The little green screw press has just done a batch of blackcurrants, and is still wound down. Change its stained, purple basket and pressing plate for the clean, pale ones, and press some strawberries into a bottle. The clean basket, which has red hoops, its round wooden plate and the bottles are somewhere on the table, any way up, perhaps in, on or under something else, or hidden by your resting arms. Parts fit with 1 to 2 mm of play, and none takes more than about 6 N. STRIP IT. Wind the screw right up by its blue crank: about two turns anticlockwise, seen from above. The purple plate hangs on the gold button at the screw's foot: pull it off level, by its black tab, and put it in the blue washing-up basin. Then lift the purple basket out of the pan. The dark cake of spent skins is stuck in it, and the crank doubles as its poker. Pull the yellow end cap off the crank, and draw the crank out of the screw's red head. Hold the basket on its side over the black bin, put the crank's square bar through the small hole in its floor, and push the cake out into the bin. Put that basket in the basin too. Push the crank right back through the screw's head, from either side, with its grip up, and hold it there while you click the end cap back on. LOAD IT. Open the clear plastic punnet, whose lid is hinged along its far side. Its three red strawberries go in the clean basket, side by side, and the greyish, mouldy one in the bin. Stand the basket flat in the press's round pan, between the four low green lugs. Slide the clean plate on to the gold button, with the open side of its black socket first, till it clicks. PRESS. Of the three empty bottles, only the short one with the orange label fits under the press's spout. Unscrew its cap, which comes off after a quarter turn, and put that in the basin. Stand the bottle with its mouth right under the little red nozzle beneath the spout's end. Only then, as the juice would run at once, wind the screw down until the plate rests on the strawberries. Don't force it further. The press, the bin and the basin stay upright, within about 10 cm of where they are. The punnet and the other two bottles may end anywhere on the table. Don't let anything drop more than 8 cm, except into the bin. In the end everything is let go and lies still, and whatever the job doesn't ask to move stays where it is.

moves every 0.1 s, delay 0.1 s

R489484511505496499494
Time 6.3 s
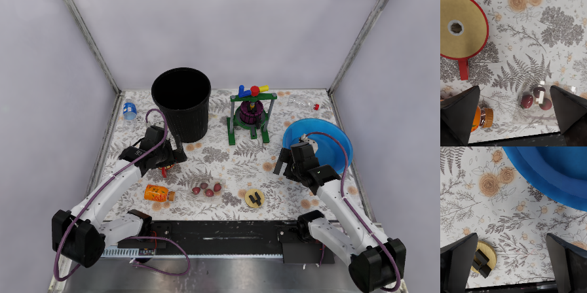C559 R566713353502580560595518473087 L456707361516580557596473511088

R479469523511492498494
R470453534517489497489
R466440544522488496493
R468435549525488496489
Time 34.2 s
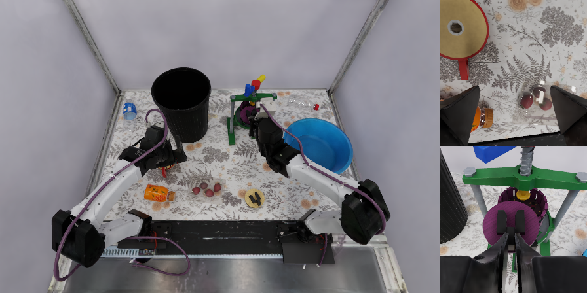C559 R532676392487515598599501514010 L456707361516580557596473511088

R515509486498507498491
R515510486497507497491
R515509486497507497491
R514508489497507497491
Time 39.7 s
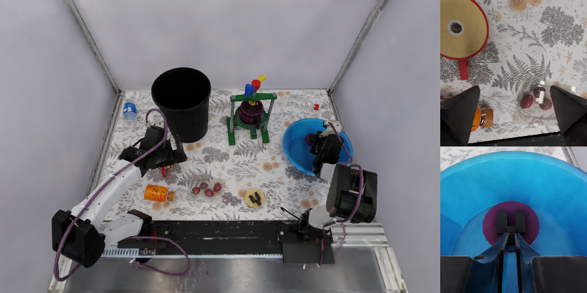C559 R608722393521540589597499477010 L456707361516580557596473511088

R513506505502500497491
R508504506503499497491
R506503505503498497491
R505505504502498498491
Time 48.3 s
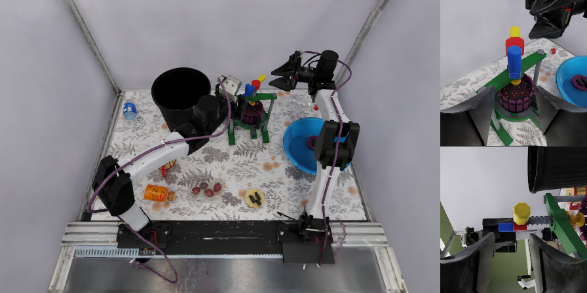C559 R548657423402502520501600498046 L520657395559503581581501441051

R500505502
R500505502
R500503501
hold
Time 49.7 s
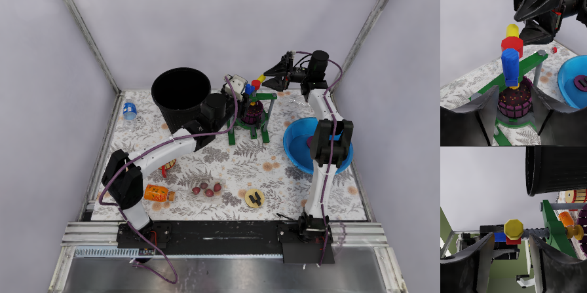C559 R541660425402502518501600497046 L525660400559504581581501441041

R490503507 L509497518
R489503506 L508498518
R491502505 L505499515
R495502505 L505501514
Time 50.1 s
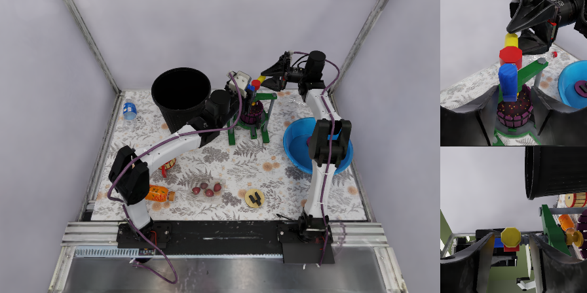C559 R538661426402502519501600497046 L528660403559504581581501441041

R498501505 L505501514
R500500505 L506500515
R499500504 L507501516
R500499504 L505501514
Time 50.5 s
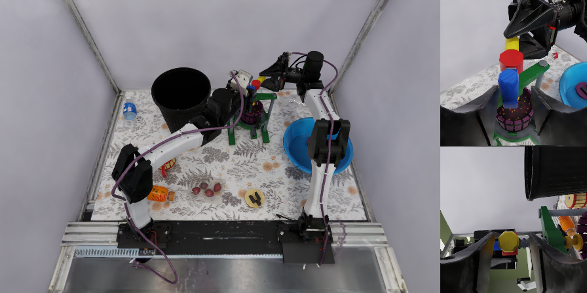C559 R538661426402502519501600496046 L529660405558504581581501442041

R500499503 L504500511
R500499502 L502500509
L501499508
L502499508
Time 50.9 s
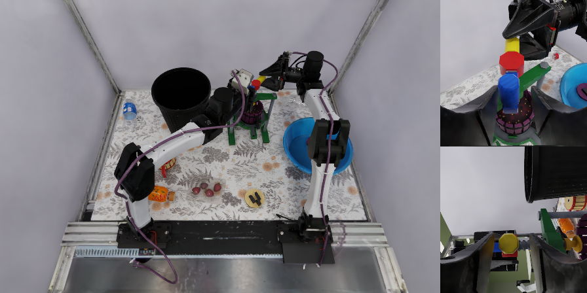C559 R538661427402502520501600497046 L530661406558504581581501442041

L502499508
L501499507
L501500505
L501499502
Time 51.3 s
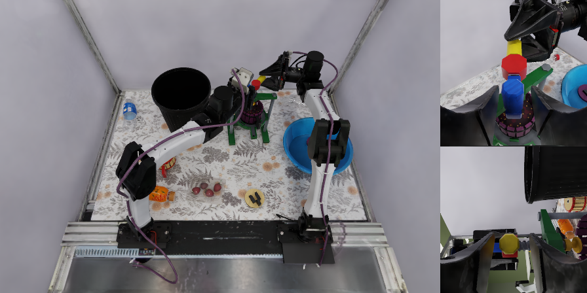C559 R538661427402502520501600498046 L530661408559503581581501441041

L501497500
L501497499
hold
hold
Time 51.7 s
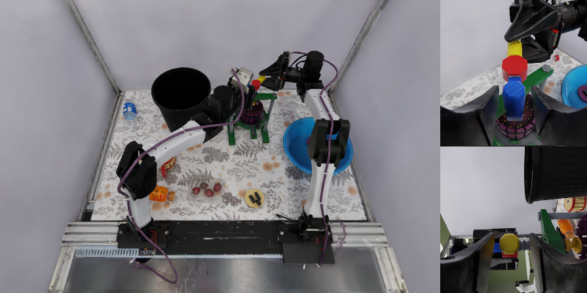C559 R538661427402502520501600498046 L530661408559503581581500441041

R500500500500500500460 L500499499500500500460
R500500500500500500460 L500500499500500500460
R500500500500500500465 L500500499500500500474
R500502500499500500479 L499501500500499500485
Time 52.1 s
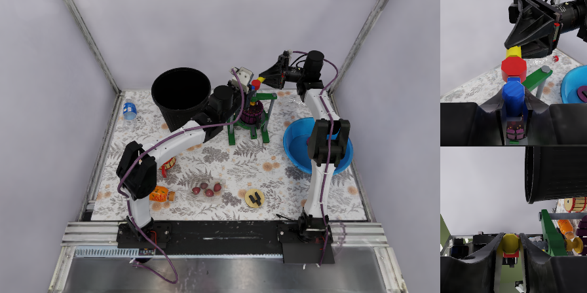C559 R538660427402502521501600498021 L530660408559502580580500441016

R500502500499500500479 L499501500500499500485
R500502500499500500479 L499501500500499500485
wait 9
R504503505499503500490
R508504511499506500490
R512506516498509500490
R513507521498511500490
R516507525498512500490
R519506529498513500490
R520505532498514500490
R520504532498513500490
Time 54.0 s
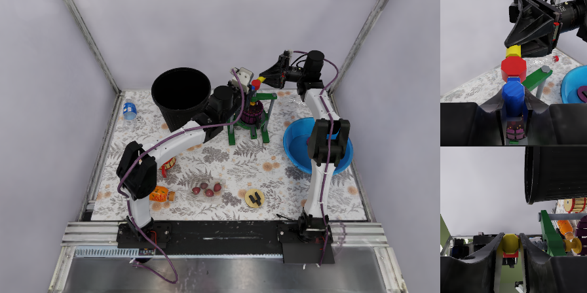C559 R539661428402502521501600498021 L530660408559502581581500441016

R518503530498512500490
R517502528498511500490
R516502527498511500490
R515501525498510500490
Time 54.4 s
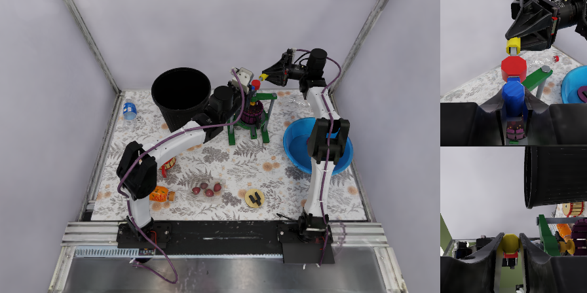C559 R543661433403502526501600497021 L530661408559502581581500441016

R511500519499508500490
R508495510501505500490
R506490504502503500490
R505487502503502500490
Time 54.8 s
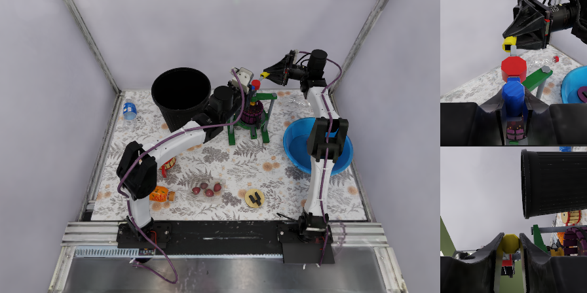C559 R544664438405503531501600493021 L530660408559502581581500441016

R505487501503502500490
R505487501503502500490
R505490501503501500490
R504492500
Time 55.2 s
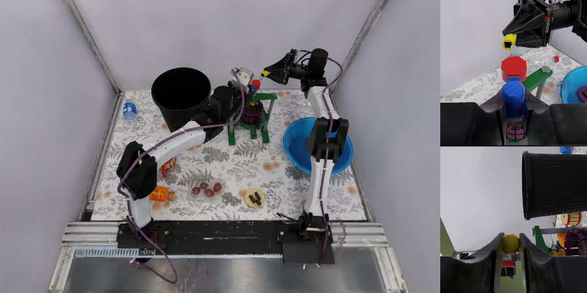C559 R545663438405502532501600495021 L530660408559502581581500441016

R502494499
R500498499
hold
hold
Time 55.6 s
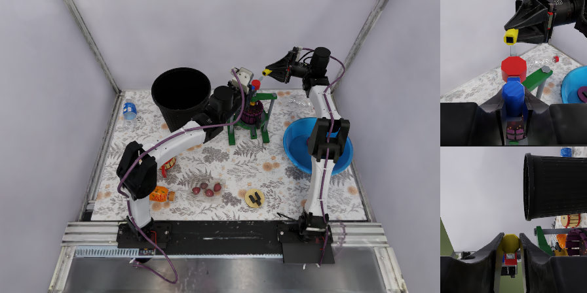C559 R546661439406502533501600496021 L530660408559502581581500441016

hold
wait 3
R501498484504500496490 L498500497
R502495469508500492490 L496500495
R504493456511500489490 L494500493
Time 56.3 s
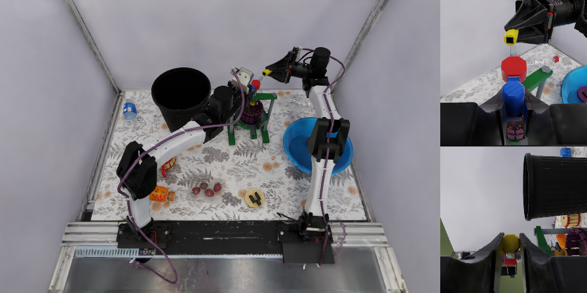C559 R546664437406504533502600495021 L530661408559502581581500441016

R504483459512500490490 L494500492
R506479456516500489490 L493500491
R507486455515500488490 L493500491
R507497451513500487490 L493500490
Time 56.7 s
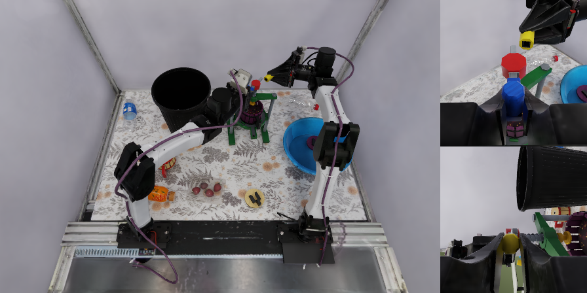C559 R547657425406508533512599509021 L529661406559501580580500441016

R506501461509500490490 L494499491
R505503459510500489490 L493500491
R503506456512500487490 L492500490
R502509454512500486490 L492499489
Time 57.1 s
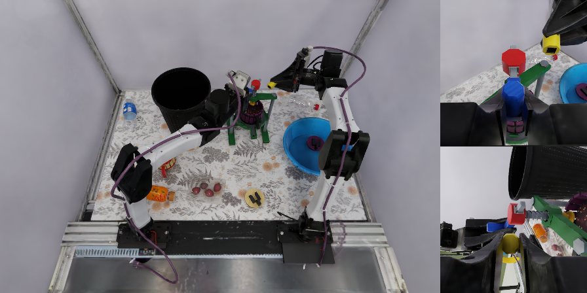C559 R548656414407515535522596519021 L527661405560501580580500440016

R499512451514500484490 L491499488
R496517451517500483490 L491499487
R495520459514500485490 L492499489
R490528466514500485490 L492499489
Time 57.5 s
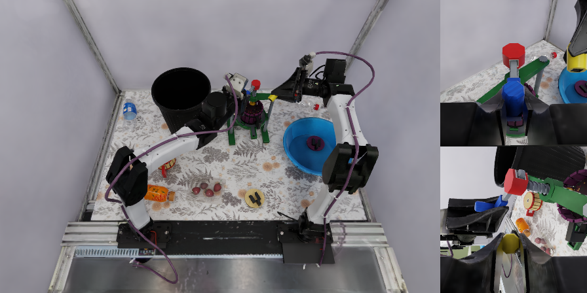C559 R548658400411523539536588530021 L525661402560502580580500440016

R487534474515500484490 L492499489
R483538476514500485490 L492499489
R482538481516500485490 L492499489
R483536487518500485490 L493499489
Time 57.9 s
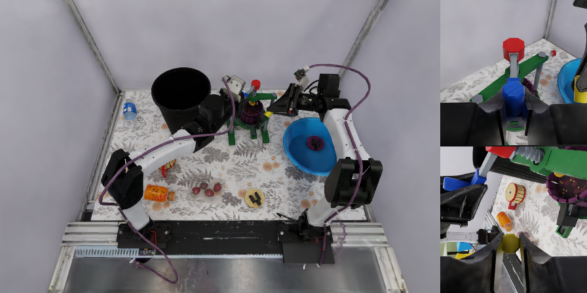C559 R543669392414531541547580537021 L523661399560502580580500440016

R482537490519501485490 L492499489
R487528495517501488490 L494499491
R487528496517501488490 L494499491
R487528496518501487490 L494499491
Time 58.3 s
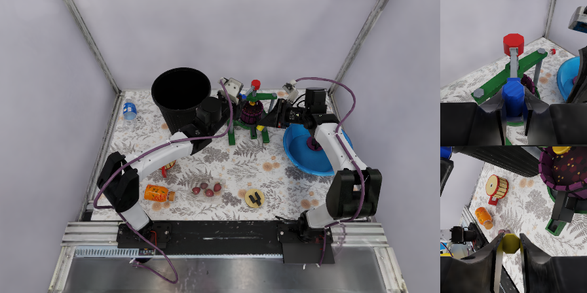C559 R537679387418537543555571544021 L522661397560502580580500440016

R483535493519501486490 L493499489
R486528494516501488490 L494499491
R486527496517501489490 L490499486
R487527498518502488490 L486498480
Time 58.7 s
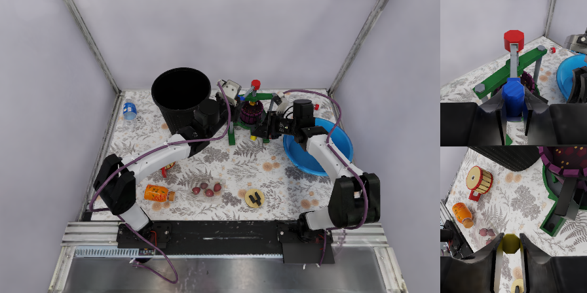C559 R531690383422542547563558552021 L520661395559502580580500441016

R485533495519502487490 L482497473
R487526496516501489490 L485492477
R487524498517502489490 L492490485
R488524500519503489490 L497494493
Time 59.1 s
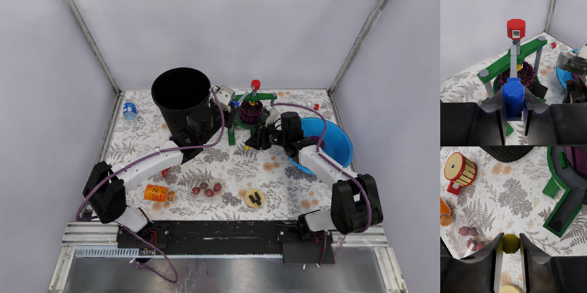C559 R526701379427546551568546557021 L515660389559501581581500441016

R485531497520503487490 L500501497
R487524497516502490490 L501503497
R488522500517502490490 L501503497
R489524503518503489490 L501502497
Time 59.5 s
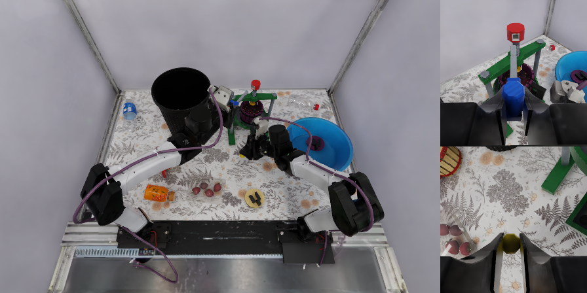C559 R521710375432547556572532562021 L515660389559501581581500441016

R486536499518503487490 L500501498
R488532497514502489490 L500500498
R490529499515503490490
R492522504516504492490
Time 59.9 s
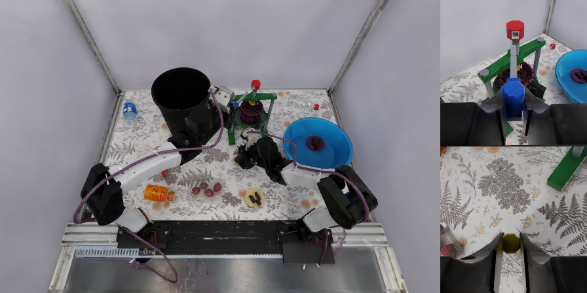C559 R516721372436549559574519564021 L515660389559502581581500441016

R491522503516504492490
R491522500514503492490
R496512503512503495490
R499507506510503497490
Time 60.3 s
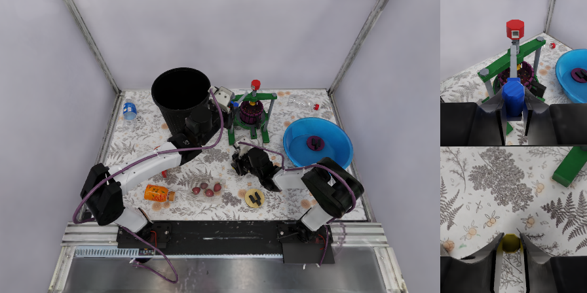C559 R513730371441549564576506565021 L515660389559502581581500441016

R501506506508503499490
R501509503507502499490
R503509501505501498490
R502508500504500499490
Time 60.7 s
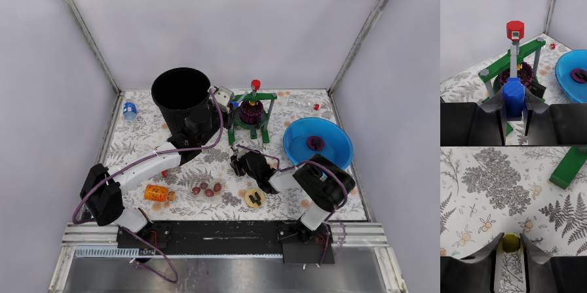C559 R513733372444547568578502563021 L514660389559502581581500441016

R501505501504500499490
R501508500504500499490
R503511499503500499490
R503510498503500499490
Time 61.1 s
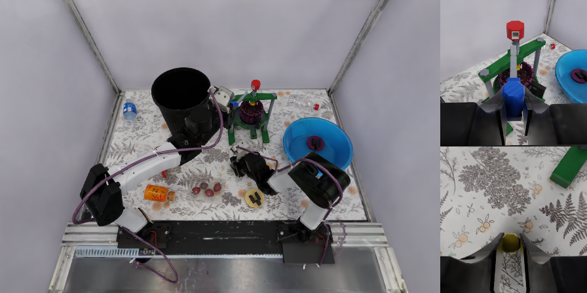C559 R512734373444545569578501562021 L514660389559502581581500441016

R503509497
R504509496501499497490
R505510495500499497490
R505510495500499496490
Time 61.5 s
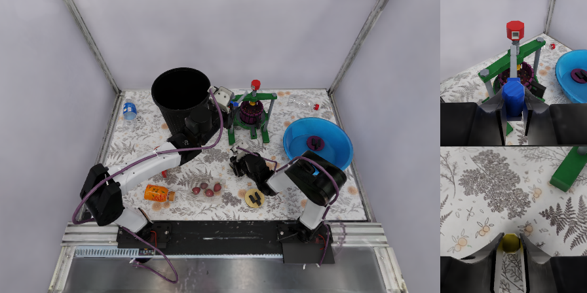C559 R512734373443543570578501562021 L514660389559502581581500441016

R505510495500499496490
R505510495500499496490
R505510495500500497490
R505510495499500497490
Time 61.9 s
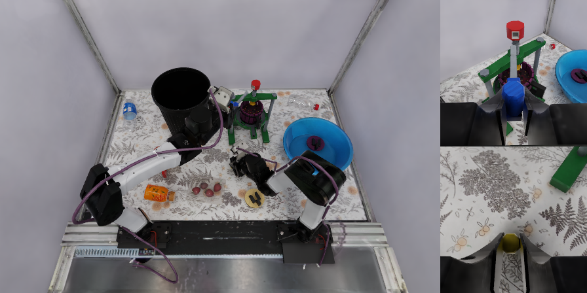C559 R512734373442541571578500563021 L514660389559502581581500441016

R505509496498500497490
R505509496497500497490
R505509496497501497490
R505509496497501497490
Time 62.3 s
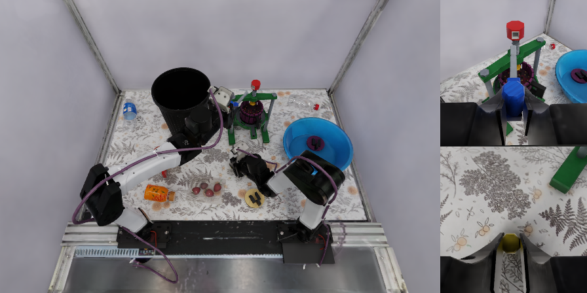C559 R512734373442540571578499563021 L514660389559502581581500441016

R505509496497500497490
R505509496497500497490
R504509496497500497490
R504509496497500497490
R504509496497500497490
R504508496497500497490
R504507496497500497490
R503507497498500498490
R503507497498500498490
R503507497498500498490
R503506497498500498490
R503506497498500498490
R503506497498500498490
R503506497497500498490
R503506497497500498490
R503506496497500498490
R502507496497500498490
R502507496497500498534
R502506496497500498534
R502506497498500498531
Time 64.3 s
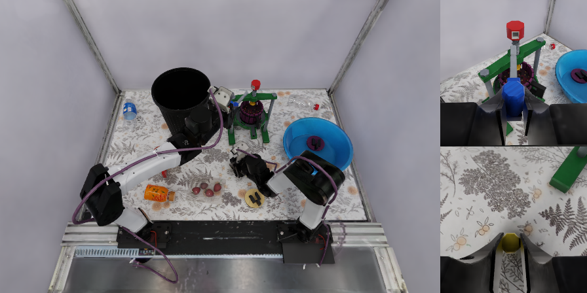C559 R514737372445546570578498562050 L514660389559502581581500441016

R494492503502499503500
R493493503502499503500
R494493502501499503500
R494494502501499503500
R495494502501499503500
R495494502
R497484499
R500473496
